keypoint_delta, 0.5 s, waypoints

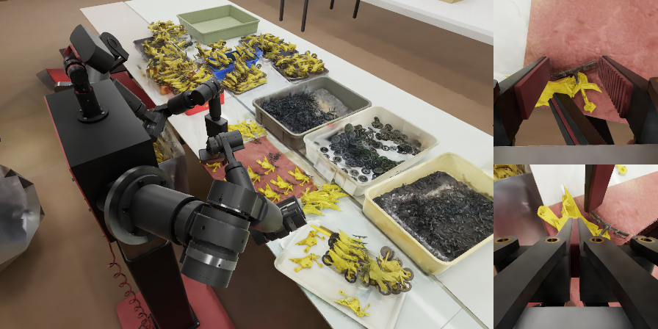R -150 926 990, -13 77 62, 98 0 21, 0. L -115 931 1014, 1 100 0, 76 -1 -65, 52. Camera 956, 0 69 73, 100 -1 0

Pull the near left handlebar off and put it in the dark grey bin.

R501501500501501497501501497 L500493501488500509510500491
